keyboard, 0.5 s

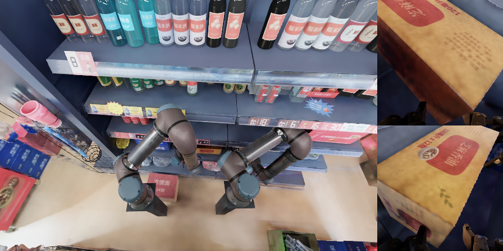R 245 1246 635, -53 18 83, -50 -86 -13, 55. L -16 1244 668, 34 48 81, -73 68 -10, 54. Camera 729, -2 83 55, 100 2 0

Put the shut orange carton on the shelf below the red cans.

R> a1 f5 e1 x1 L> d1 f4 x1
